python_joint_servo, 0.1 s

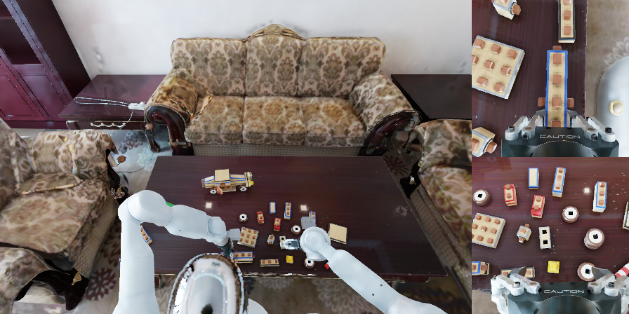R joints -25 12 -11 127 138 -41 69, 403 -294 208, 37 0 -93, -1 -100 0, 101. L joints -45 -77 114 -96 -85 24 11, 414 1 46, 1 -24 -97, -100 -5 0, 31. Camera -81 -59 1262, 70 4 -71, 3 -100 -3
right.servo_j([-0.428, 0.209, -0.197, 2.225, 2.415, -0.717, 1.196])
right.gripper.move(0.101)
left.servo_j([-0.790, -1.341, 1.985, -1.670, -1.490, 0.423, 0.190])
left.gripper.move(0.031)

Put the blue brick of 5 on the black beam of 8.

left.servo_j([-0.785, -1.344, 1.986, -1.667, -1.491, 0.426, 0.187])
left.gripper.move(0.000)
